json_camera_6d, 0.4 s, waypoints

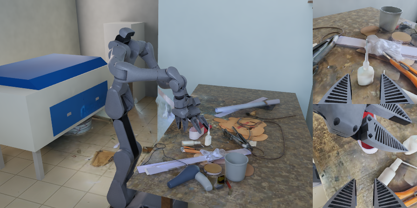R 163 153 1743, 12 81 57, 71 33 -62, 36. L 305 167 1768, 44 80 -40, -83 19 -53, 62. Base. Camera 848, 0 -94 -34
{"right": {"position": [0.163, 0.153, 1.743], "rotation": [0.699, -0.474, 0.536, 0.705, 0.334, -0.625], "gripper": 0.036}, "left": {"position": [0.305, 0.167, 1.768], "rotation": [0.348, -0.566, -0.747, -0.828, 0.188, -0.528], "gripper": 0.062}, "base": [0.000, 0.000, 0.000]}

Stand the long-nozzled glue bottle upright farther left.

{"right": {"position": [0.163, 0.153, 1.743], "rotation": [0.699, -0.473, 0.536, 0.705, 0.335, -0.625], "gripper": 0.037}, "left": {"position": [0.331, 0.218, 1.750], "rotation": [0.349, -0.566, -0.747, -0.825, 0.192, -0.531], "gripper": 0.064}, "base": [0.000, 0.000, 0.000]}
